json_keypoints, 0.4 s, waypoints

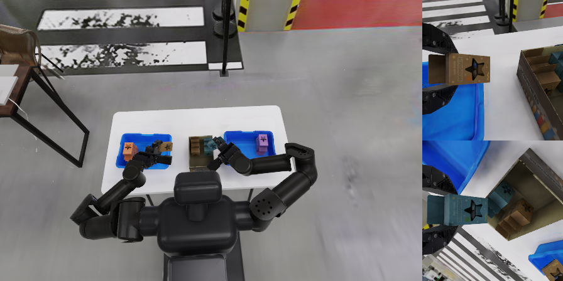R 466 -122 212, 67 17 -73, 46 67 58, 50. L 481 220 156, 66 -18 -73, -71 15 -68, 50. Camera -140 -38 1397, 46 -3 -89, -5 -100 1
{"right": {"points": [385.9, -142.8, 299.2, 449.8, -145.8, 191.8, 482.0, -98.7, 232.5]}, "left": {"points": [402.0, 241.9, 243.7, 456.2, 225.7, 132.3, 506.1, 215.1, 180.0]}}

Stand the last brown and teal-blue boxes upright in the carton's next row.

{"right": {"points": [370.3, -96.7, 287.4, 442.1, -115.8, 187.6, 462.9, -59.2, 213.2]}, "left": {"points": [400.0, 233.9, 251.3, 459.3, 225.6, 142.3, 500.7, 200.9, 186.2]}}
